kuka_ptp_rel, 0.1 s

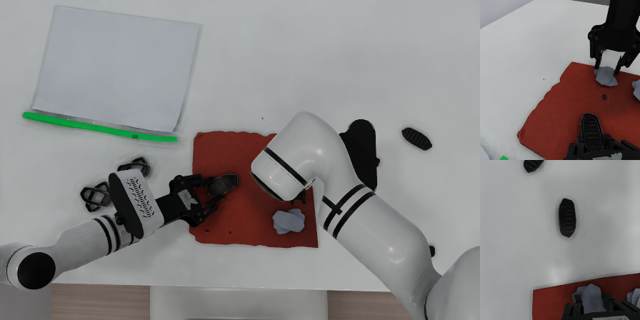R joints 51 96 -137 -70 61 73 138, 323 -174 33, 0 0 -100, -100 -4 0, 32. L joints -54 -99 7 -80 39 23 65, 298 -20 20, 35 -59 -73, -86 -51 0, 30. Camera 282 -191 843, 9 14 -99, 3 -99 -14

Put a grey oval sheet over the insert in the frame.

R: PTP_REL {A1 -0.18, A2 0.25, A3 -0.15, A4 0.56, A5 -0.13, A6 -0.42, A7 -0.32}
R: GRIP(32.9)
L: GRIP(21.5)
